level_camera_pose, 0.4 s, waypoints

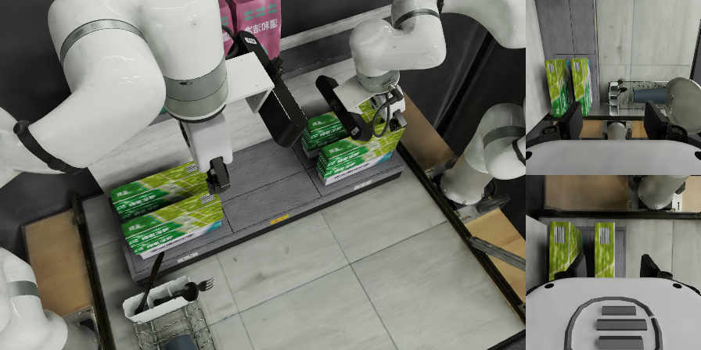R 291 773 625, 35 92 16, 42 0 -91, 66. L -75 543 337, 1 100 0, 40 0 -91, 67. Camera 1070, 1 86 51, 100 -1 0
R573693406535592516542500409066 L481636334501600500540500409067

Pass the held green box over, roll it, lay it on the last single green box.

R574690405535592516543500410067
